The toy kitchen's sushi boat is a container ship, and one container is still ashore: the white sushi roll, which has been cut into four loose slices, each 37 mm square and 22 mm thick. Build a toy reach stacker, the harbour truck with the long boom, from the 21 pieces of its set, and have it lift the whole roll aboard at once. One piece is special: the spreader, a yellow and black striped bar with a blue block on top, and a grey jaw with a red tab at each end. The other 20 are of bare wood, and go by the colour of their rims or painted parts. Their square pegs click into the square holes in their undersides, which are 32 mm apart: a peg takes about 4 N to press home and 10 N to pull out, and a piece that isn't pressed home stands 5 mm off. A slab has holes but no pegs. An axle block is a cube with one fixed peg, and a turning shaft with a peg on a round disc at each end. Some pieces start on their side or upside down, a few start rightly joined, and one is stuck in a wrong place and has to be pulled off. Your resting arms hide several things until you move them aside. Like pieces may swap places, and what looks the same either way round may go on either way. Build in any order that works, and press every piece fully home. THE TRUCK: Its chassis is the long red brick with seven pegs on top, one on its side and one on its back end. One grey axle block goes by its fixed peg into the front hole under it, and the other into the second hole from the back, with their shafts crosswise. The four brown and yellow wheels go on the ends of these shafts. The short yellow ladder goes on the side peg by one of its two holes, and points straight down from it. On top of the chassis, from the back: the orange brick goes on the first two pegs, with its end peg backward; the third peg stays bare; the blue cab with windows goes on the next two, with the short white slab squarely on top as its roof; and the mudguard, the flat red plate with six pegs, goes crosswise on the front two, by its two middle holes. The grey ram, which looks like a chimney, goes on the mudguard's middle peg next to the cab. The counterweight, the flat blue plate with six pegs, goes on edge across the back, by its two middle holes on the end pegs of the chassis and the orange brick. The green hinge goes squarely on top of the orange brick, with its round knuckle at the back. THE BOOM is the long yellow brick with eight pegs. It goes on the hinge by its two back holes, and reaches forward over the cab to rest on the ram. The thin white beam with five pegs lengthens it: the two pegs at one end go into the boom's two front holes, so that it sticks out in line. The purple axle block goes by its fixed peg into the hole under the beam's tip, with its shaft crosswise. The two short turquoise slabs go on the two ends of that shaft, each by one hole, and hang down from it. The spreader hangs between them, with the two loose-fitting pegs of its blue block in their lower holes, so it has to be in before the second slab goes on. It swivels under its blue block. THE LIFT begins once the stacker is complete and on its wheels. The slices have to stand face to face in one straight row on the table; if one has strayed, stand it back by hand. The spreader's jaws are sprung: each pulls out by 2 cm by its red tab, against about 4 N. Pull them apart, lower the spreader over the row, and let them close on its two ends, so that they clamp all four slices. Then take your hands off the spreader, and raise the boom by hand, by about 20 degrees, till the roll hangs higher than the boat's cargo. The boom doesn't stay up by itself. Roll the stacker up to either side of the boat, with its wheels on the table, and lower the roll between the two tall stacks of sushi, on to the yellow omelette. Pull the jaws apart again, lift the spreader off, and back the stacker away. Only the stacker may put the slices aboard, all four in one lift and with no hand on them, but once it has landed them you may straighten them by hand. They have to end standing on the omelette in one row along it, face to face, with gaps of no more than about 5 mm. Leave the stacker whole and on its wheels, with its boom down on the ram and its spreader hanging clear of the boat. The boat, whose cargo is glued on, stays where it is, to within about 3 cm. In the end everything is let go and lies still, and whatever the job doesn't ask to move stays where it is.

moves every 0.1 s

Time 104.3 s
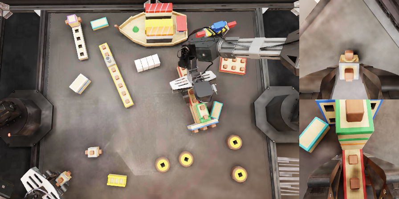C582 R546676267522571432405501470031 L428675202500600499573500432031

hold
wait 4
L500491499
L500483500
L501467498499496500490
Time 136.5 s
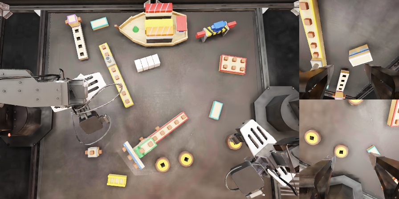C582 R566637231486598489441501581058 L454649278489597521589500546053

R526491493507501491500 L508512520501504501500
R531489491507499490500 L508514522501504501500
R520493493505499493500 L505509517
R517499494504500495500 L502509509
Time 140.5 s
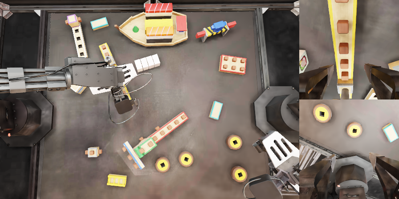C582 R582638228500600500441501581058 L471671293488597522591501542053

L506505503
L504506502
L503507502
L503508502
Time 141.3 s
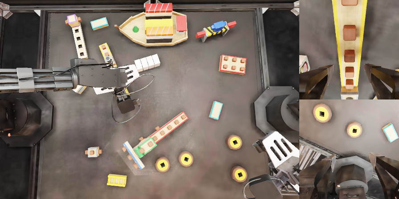C582 R582638228500600500441500581058 L473675293489597523591500541053

L498502501
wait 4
L499501500
hold
L500501500500500500460
L500501500500500500460
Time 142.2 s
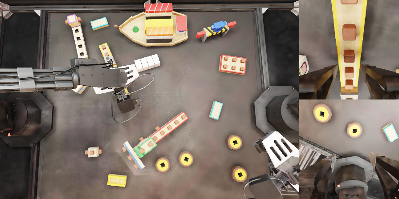C582 R582638228500600500441500581058 L473675294489597523591500542035

L500501500500500500460
L500500500501500500469
L500500499500500500469
L500500499500500500469
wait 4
L499491500
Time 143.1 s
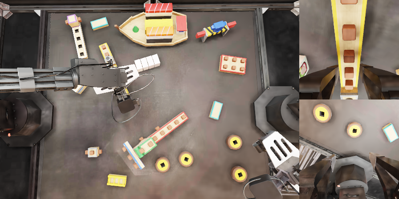C582 R582638228500600500441500581058 L472675294489597523591501542031

L500483499
L501469500500504500490
L504456501500507498490
L507460501501506497490
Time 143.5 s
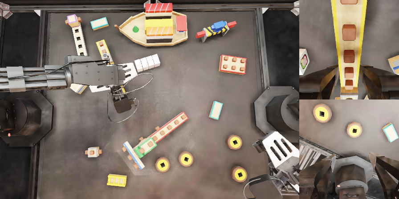C582 R582638228500600500441500581058 L471668294487597523592504538031

L514463494501510496490
L522464486500515497490
L524466483500515496490
L531475483500516496490
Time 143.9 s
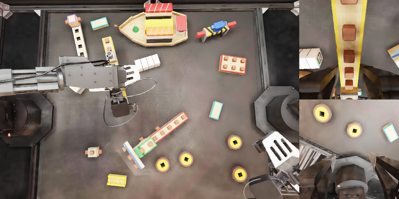C582 R582638228500600500441500581058 L476659291491597524597503525031

L538484483500518497490
L535490486500515497490
L537495489500516498490
L542495493500519498490
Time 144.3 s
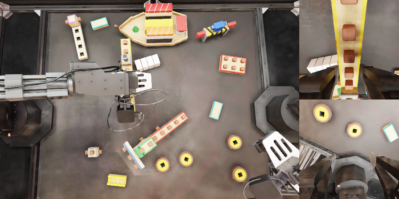C582 R582638228500600500441500581058 L487657288497597525600502506031

L534495495500515499490
L535494495500516498490
L541494495500519498490
L533494496500514498490
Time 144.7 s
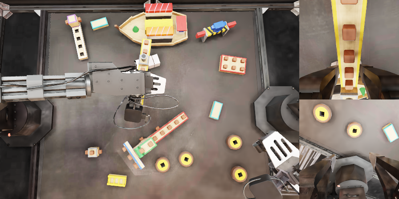C582 R582638228500600500441500581058 L498657288501597525599502486031

L535493496500515498490
L540493497500519498490
L532493497500515498490
L533492497499514498490
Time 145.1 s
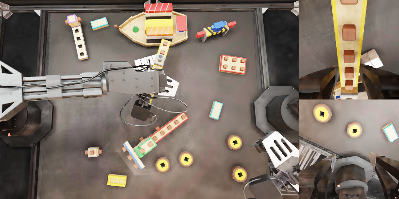C582 R582638228500600500441500581058 L508657288506597524595503468031

L539491498499517497490
L533492499500514497490
R496500506499499501481 L534492500500514497490
R494501513499499501481 L539492501500516498490
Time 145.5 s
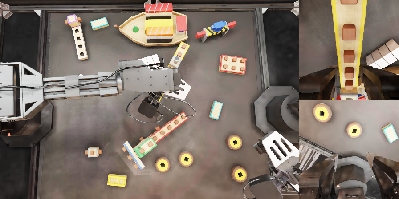C582 R582638229500600499440500580045 L520658288510597522587502451031

R493501514499500501489 L536491502500514498490
R490501522498501503500 L537494502500513498490
R488501528497500504500 L540497503500514497490
R487501529497501504500 L538497503499513497490
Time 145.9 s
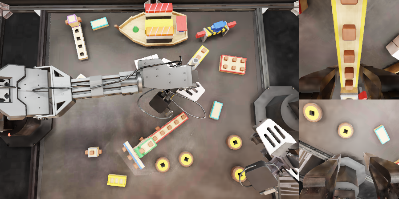C582 R578638236497600497439500579039 L532660289513597520577502436031

R486501532496501504500 L524506502499510497490
R485502535495500505500 L512515502500508497490
R485502535495500505500 L508517501500507497490
R485502535495500506500 L505516500500505498490
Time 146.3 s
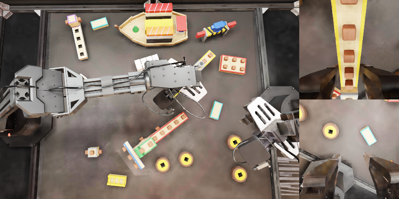C582 R573639248491599492437500577039 L536668290516597518571501429031

R484502536494500507500 L503514500500503498490
R487501530495501506500 L502509500
R487501530494501506500 L502501501
R486503532494499506500 L502495501
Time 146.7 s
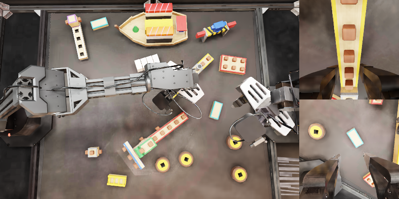C582 R568640259484598486434500575039 L536673290516597518570501428031

R488502529495501506500 L503492500
R486501530494501506500 L503492500
R483501531493499507500 L503492500
R484499532494500507500 L503491500
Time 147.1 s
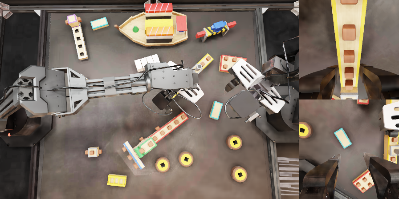C582 R563641269479596480433501574039 L536674290516597518570501428031

R483498535494501507500 L503491500
R481498536494500508500 L503491500
R480498539493500508500 L503491500
R480498540494501508500 L503491500
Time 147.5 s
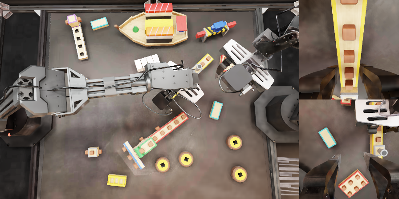C582 R557642282472592473431501572039 L536674290516597518570501428031

R481499540494500507500 L503491500
R482499538494500507500 L503491501
R488498527496501505500 L502492501
R489500522497501504500 L502492501
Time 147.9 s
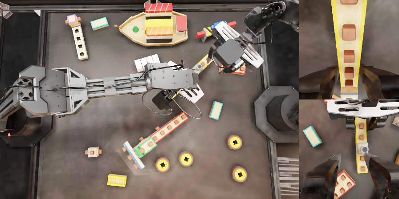C582 R552644293468589468431501572039 L536674290516597518569501428031

R490503520498500504500 L502492501
R491505520498500504500 L502492501
R493503518498501504500 L502492501
R494500514499501503500 L503492501
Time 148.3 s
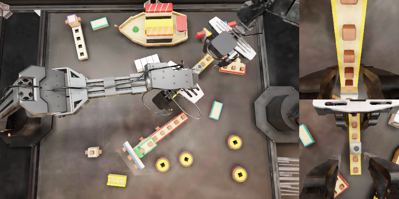C582 R550647298467587465430502571039 L536674290516597518569501428031

R496501508 L503492501
R497502505 L502492501
R498502504 L502492501
R499504502 L502493501
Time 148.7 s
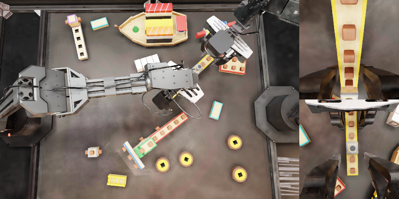C582 R549649299466587465429501571039 L536674290516597518569501428031

R500505501 L502493501
R501506501 L502492501
R501504501 L502492501
L502492501
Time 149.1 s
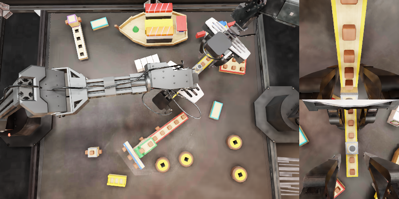C582 R548651299466587465429501571039 L536674290516597518569501428031

R501498500 L502492501
R501498501 L502492501
R501497501 L502492501
R501497501 L502492501
R501497501 L502492501
R501497501 L502492501
R501497501 L502493501
R501497501 L502493501
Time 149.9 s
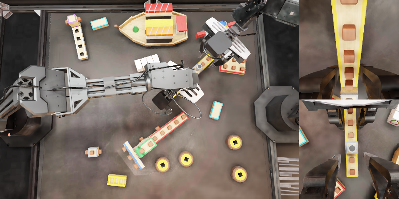C582 R548651299465587465430501571039 L536674290516597518569501428031

R501498500 L502493501
L502493501
L502493501
R500498500 L502493501
R500498500 L502493501
L502493501
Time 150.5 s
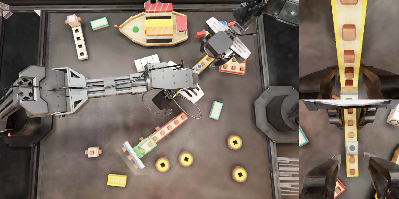C582 R549651299465587465430501572039 L536674290516597518569501428031

L502493501
L502493501
L502493501
L502493501
L502493501
L502493501
L502493501
L502493501
L502493501
L502493501
L502493501
L502493501
L502493501
L502493501
L502493501
L502493501
L502493501
L502493501
L502495501
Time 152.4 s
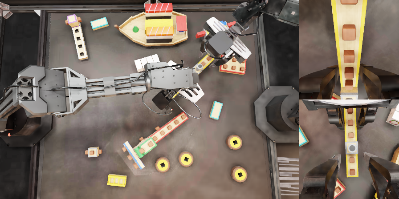C582 R549651299465587465430501572039 L536673290517597518569501428031

L501495501
L501495501
L501496501
L501498500
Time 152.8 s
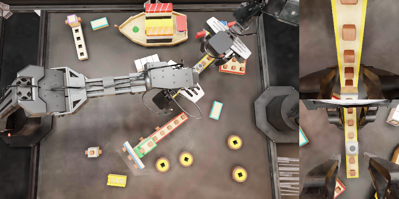C582 R549651299465587465430501572039 L537672290518597518569501428031

L501498500
L501498500
L501498500
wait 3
L500501500
L501503500
L500506500
L500506500
L500509500
L499511500
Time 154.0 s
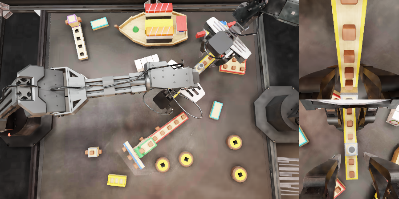C582 R549651299465587465430501572039 L538672290519597518569500428031

L499513500
L498515500
L497514500
L497514500
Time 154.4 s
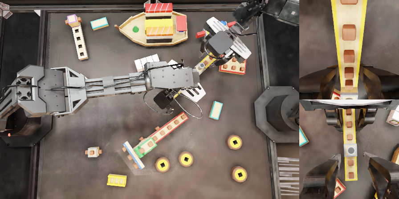C582 R549651299465587465430501572039 L538672290520596518569499428031

L496514500499500503490
L496514500499500503490
L496514501499500503490
L497514500
L497514500
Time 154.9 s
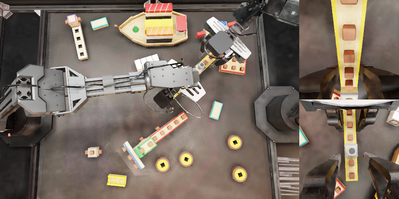C582 R549651299465587465430501572039 L538671290520596518569499428031

L497514500
L496515499
L496515499
L496515499
L496515499499500503490
L496515499499500503490
L496515499500500503490
L496514500
L496514499
L496514499
L497513499
L496514499
L496514499
L497513499
L496514499
L496514499
L497513499
L497513499
L496515499
L497517499
L497516499
L496516499
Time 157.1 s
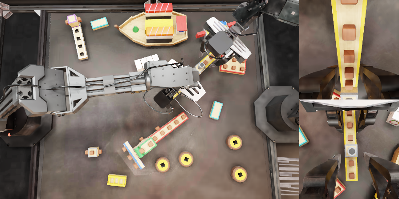C582 R549651299465587465430501572039 L538672291520596518569499428031

L496515499499500503490
L496515499499500503490
L495515498500500503490
L496514499
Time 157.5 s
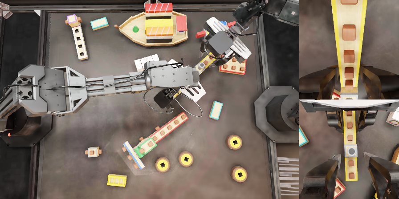C582 R549651299465587465430501572039 L538672291520596518569499428031

L496514499
L496513499
L496514499
L496514499
L496514499499500503490
L496514499499500503490
L496514498499500503490
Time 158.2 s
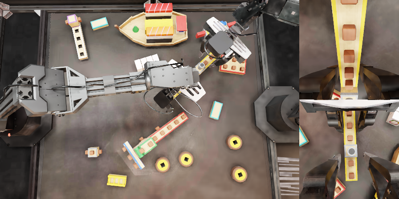C582 R549651299465587465430501572039 L538672291520596517569498428031

L496514499500500503490
L496514499500500503490
L496514500
L496514498500500503490
L496514498500500503490
L495514499499500503490
L496514499499500503490
L496513498
L496513499
L496514499
L496513499
L496514499
L496515499
L496517499
L496516499500500503490
L495516499500500503490
L495516500500499503490
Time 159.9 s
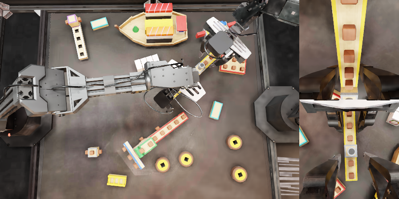C582 R549651299465587465430501572039 L538673291521596518569499427031

L495515499499499503490
L495515499499500503490
L495515498499500503490
L495515499500500503490
L495515499500500503490
L495515499500500503490
L495514498500500503490
L495514498499500503490
L495514499499500503490
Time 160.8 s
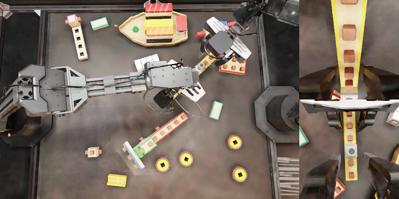C582 R549651299465587465430501572039 L538673291521596517569498427031

L496514498499500503490
L496514499500500503490
L495514499500500503490
L496514499
L496514499500499503490
L496514498500500503490
L496514499500500503490
